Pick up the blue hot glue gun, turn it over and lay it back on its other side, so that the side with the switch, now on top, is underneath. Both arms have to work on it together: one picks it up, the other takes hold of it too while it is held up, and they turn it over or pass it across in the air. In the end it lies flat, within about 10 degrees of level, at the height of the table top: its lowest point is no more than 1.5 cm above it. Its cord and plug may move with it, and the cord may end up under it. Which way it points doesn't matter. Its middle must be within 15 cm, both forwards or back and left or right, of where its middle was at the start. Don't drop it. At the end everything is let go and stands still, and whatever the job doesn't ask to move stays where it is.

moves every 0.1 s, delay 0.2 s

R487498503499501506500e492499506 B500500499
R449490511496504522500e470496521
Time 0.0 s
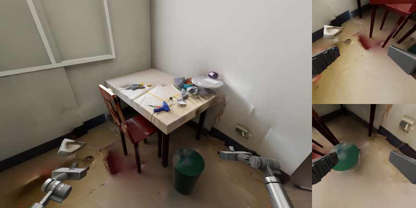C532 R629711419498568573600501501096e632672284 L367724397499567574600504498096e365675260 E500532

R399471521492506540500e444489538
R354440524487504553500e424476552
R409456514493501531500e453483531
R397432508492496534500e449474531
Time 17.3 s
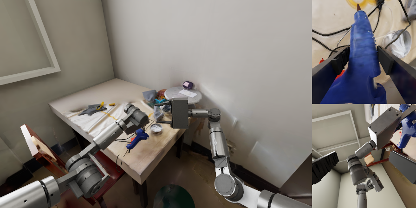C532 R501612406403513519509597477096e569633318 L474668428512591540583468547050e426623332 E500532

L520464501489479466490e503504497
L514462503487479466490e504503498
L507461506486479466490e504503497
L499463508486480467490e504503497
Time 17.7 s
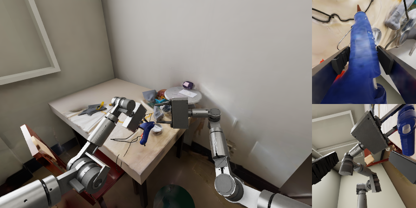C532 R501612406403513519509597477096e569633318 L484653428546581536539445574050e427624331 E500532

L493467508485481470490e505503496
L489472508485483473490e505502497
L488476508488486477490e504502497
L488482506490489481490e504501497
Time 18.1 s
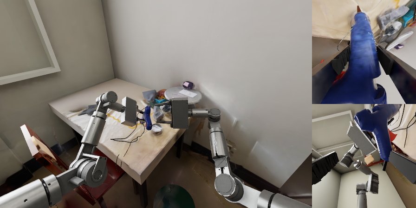C532 R501612406403513519509597477096e569633318 L483637431570560538488458590049e429625330 E500532

L489489505492492486490e503501498
L493494503495496492490e501500499
L498497501498499497490e500500500
hold
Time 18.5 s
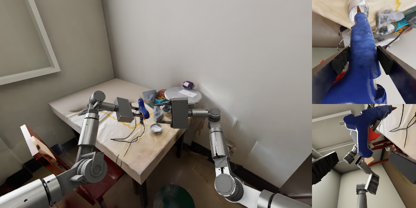C532 R501612406403513519509597477096e569633318 L479631434578547541466477591049e430626329 E500532

hold
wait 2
R484501503e496495500
R453503507e487488498
R449503505501500500500e485487497
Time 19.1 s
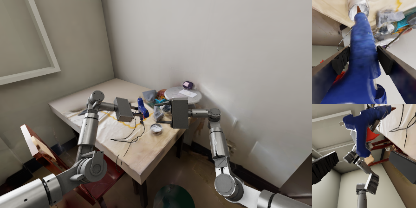C532 R499612406403513519509597477096e568633318 L478630434579546541465478591049e430626329 E500532

R476500500e492494498
R496499499
hold
hold
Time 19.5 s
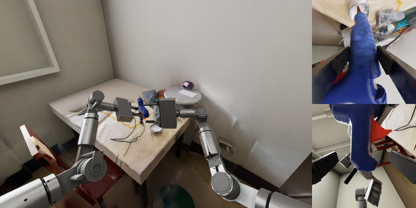C532 R485613408403513519509597478096e564629318 L478630434579546541465478591049e430626329 E500532

hold
R500500500500500500460
R500500500500500500460
R500500500500500500460
R500500500500500500460
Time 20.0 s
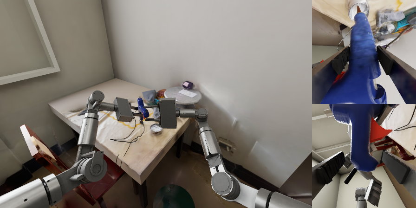C532 R485613408403513519509597478065e564629318 L478630434579546541465478591049e430626329 E500532

R500500500500500500460
R500500500500500500460
R500500500500500500460
hold
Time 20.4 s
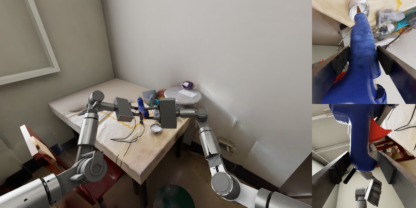C532 R485613408403513519509597478049e564629318 L478630434579546541464479591049e430626329 E500532

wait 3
L500501500501500500528
L500501500501500500528
L500500499499499500516
hold
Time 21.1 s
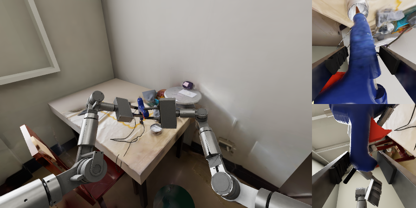C532 R485613408403513519509597478049e564629318 L478630434579545542465477591069e430626329 E500532

hold
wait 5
L494494498e499499502
L478479491e497497504
L461464481499500499500e495495507
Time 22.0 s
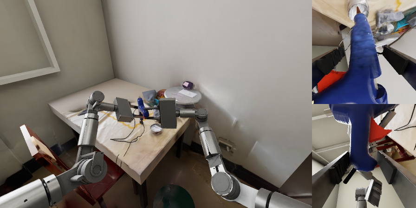C532 R485613408403513519509597478049e564629318 L478630434578546542464478591077e430626329 E500532

L451458472e493494509
L450461468e493494508
L459470470e494495507
L475482480e496496505
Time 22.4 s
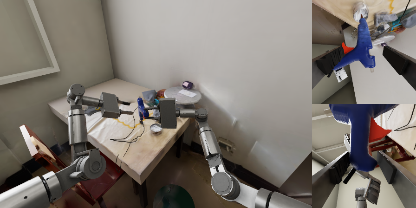C532 R485613408403513519509597478049e564629318 L460615423579546541465479591077e428624332 E500532

L490493494e498498502
L498499500
hold
hold
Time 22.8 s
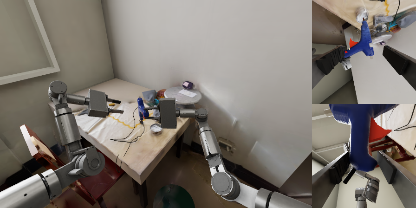C532 R485613408403513519509597478049e564629317 L451608416579546542464479591077e427623333 E500532

hold
R495505497502499497490e499500499
R483518491508497489490e497500498
R471535484516494481490e496500497
R465551479522490473490e495500496
R467563477527487467490e494499496
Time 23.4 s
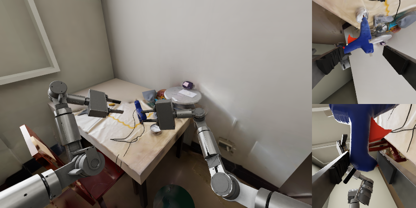C532 R480620405404524517522597488049e563629317 L451608416579546542464479591077e427623333 E500532

R475569479531484465490e494500495
R486571484532481463490e494500495
R498566491532480463490e495500496
R506555497529481466490e496501496
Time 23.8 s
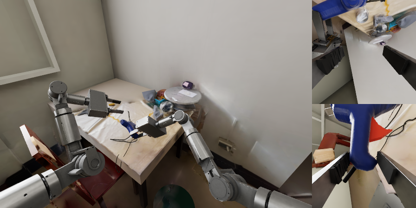C532 R468649396424562518564567538049e561629315 L451608416579546542464479591077e427623333 E500532

R511543502524483471490e496501497
R511529505519486478490e498501497
R507515503511492487490e499501498
R502505501503498496490e499500500
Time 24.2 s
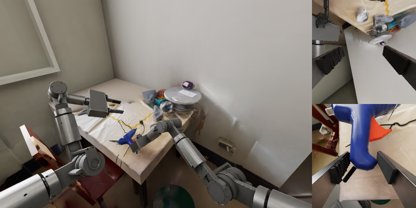C532 R471672396453583532567509574049e559629314 L451608416579546542464479591077e427623333 E500532

hold
hold
hold
hold
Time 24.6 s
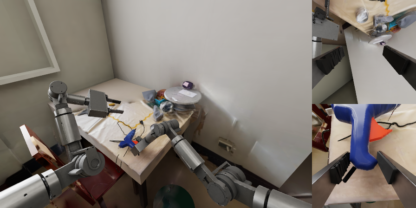C532 R472674396458584535564500577049e559629313 L451608416579546542464479591077e427623333 E500532

R500506500
R501512501
R501512500
R500510500
R500507500
R501505500
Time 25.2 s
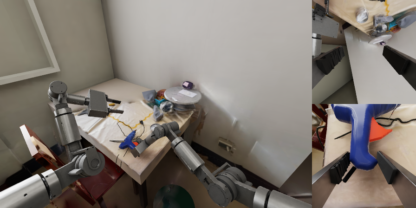C532 R472678397458584535564500577049e560630313 L451608416579546542464479591077e427623333 E500532

R501503500500500500530e505502505
R500501500500500500530e504501505
R501501501500500499517
hold
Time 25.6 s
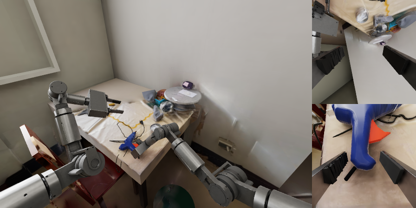C532 R472680397458584535564500577069e561631314 L451608416579546542464479591077e427623333 E500532

hold
hold
R503495498
R505490496
R506490496
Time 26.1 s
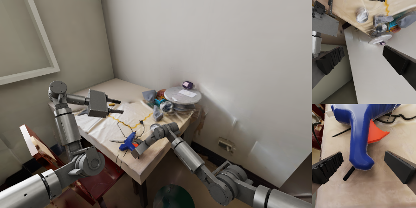C532 R472679396458584535564500577078e561631314 L451608416579546542464479591077e427623333 E500532

R506490495
R505489495
R505489496
R506490496500499500519e507505504
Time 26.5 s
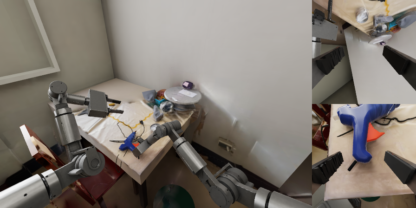C532 R475675394458584535564500577078e562633313 L451608416579546542464479591077e427623333 E500532

R506490495500499500519e508505505
R507489497
R505489496
R505490496
